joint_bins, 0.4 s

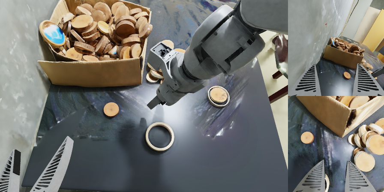R joints 18 -30 -98 -88 125 -63 -37, 525 -30 67, 16 15 -98, 66 -75 0, 66. L joints 140 -17 -10 -167 -18 30 -12, 363 252 188, 94 -2 -34, 9 -94 32, 119. Camera 288 65 592, 43 -8 -90, -7 -100 6

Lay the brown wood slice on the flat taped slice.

128 157 125 148 153 137 107 143 128 128 128 128 128 128 128 252
